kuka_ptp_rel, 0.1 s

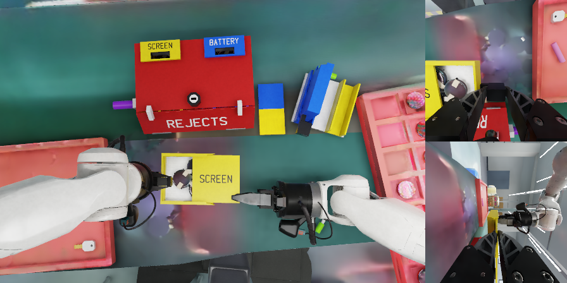R joints -45 -30 -11 -97 -64 -23 -50, 249 -17 129, 1 100 -1, 0 1 100, 3. L joints -35 -38 57 -128 16 -19 -52, 285 185 130, 0 0 -100, 0 100 0, 32. Camera 301 -1 868, 9 5 -99, 0 -100 -5

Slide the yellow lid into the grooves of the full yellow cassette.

R: PTP_REL {A1 0.00, A2 -0.41, A3 0.08, A4 -0.18, A5 0.34, A6 0.20, A7 0.62}
R: GRIP(0.0)
L: GRIP(17.1)
